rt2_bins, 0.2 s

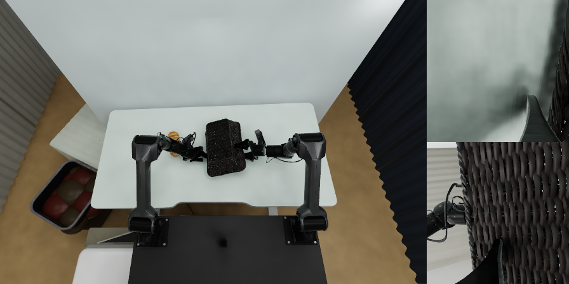R 371 -80 93, 16 92 -35, -13 -33 -93, 86. L 366 100 28, 0 -75 -67, 7 -67 74, 35. Camera -145 36 1144, 47 1 -88, -1 -100 -1

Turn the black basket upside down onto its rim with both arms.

0 133 125 142 130 150 115 50 127 129 142 114 147 146 95
